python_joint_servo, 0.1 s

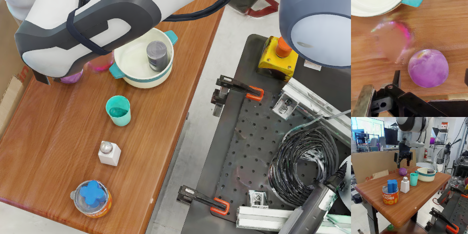R joints -3 36 4 -100 -4 136 2, 668 4 62, 0 0 -100, -1 100 0, 88. Camera 304 309 870, 13 -32 -94, -93 -37 0
arm.servo_j([-0.061, 0.621, 0.072, -1.744, -0.063, 2.369, 0.035])
arm.gripper.move(0.088)

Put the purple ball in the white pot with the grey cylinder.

arm.servo_j([-0.056, 0.687, 0.065, -1.719, -0.068, 2.412, 0.038])
